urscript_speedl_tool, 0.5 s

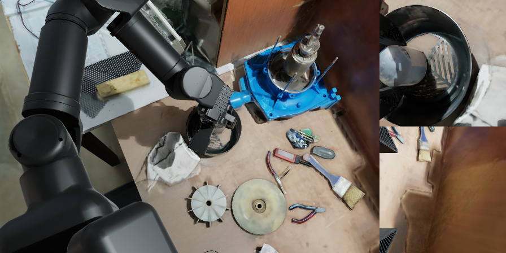R 426 881 -184, 61 58 54, 66 1 -75, 108. L 85 1040 297, 9 99 11, -90 3 43, 66. Camera 1064, 0 97 26, 100 0 0

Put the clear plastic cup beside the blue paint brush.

speedl(in_tool([0.000, 0.000, 0.000, 0.00, 0.00, 0.00]), a=5) # right
rq_move(0) # right
speedl(in_tool([-0.016, -0.004, -0.119, 0.00, 0.00, 0.00]), a=5) # left
rq_move(106) # left
